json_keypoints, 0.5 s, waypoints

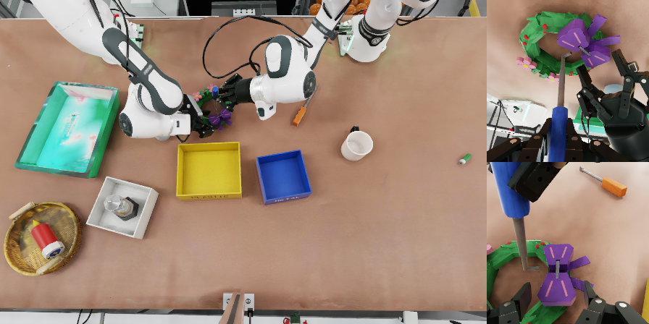R 353 -100 50, -39 63 -67, 85 52 -1, 66. L 317 -71 167, -27 -76 -59, 96 -24 -13, 20. Camera 860 33 1039, -32 -1 -95, 0 100 -1
{"right": {"points": [399.5, -175.5, 130.4, 316.1, -122.6, 49.9, 389.1, -77.7, 49.4]}, "left": {"points": [349.0, 20.5, 237.6, 336.0, -75.6, 164.1, 297.6, -65.9, 169.1]}}

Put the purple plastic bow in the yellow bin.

{"right": {"points": [399.0, -173.9, 130.6, 316.0, -119.8, 50.5, 389.3, -75.7, 50.0]}, "left": {"points": [350.3, 16.5, 237.7, 328.0, -77.4, 165.7, 308.5, -72.5, 168.2]}}
